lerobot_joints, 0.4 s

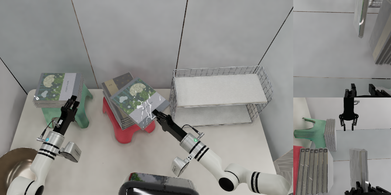R joints 29 82 -162 -92 79 -44 -114, 418 -37 291, 71 70 0, 0 0 100, 12. L joints 6 -91 116 89 -37 24 86, 468 266 294, 96 -28 2, 1 -1 -100, 34. Camera -2 3 1048, 54 -1 -84, -1 -100 0
{"right_j1.pos": 29.1, "right_j2.pos": 81.7, "right_j3.pos": -162.5, "right_j4.pos": -92.1, "right_j5.pos": 78.9, "right_j6.pos": -43.7, "right_j7.pos": -113.9, "right_grip.pos": 20, "left_j1.pos": 6.3, "left_j2.pos": -91.1, "left_j3.pos": 116.3, "left_j4.pos": 89.3, "left_j5.pos": -36.7, "left_j6.pos": 24.2, "left_j7.pos": 86.2, "left_grip.pos": 57}

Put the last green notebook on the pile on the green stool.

{"right_j1.pos": 29.1, "right_j2.pos": 81.7, "right_j3.pos": -162.5, "right_j4.pos": -92.1, "right_j5.pos": 78.9, "right_j6.pos": -43.7, "right_j7.pos": -113.9, "right_grip.pos": 0, "left_j1.pos": -3.7, "left_j2.pos": -81.9, "left_j3.pos": 135.0, "left_j4.pos": 91.5, "left_j5.pos": -25.6, "left_j6.pos": 33.2, "left_j7.pos": 73.2, "left_grip.pos": 59}
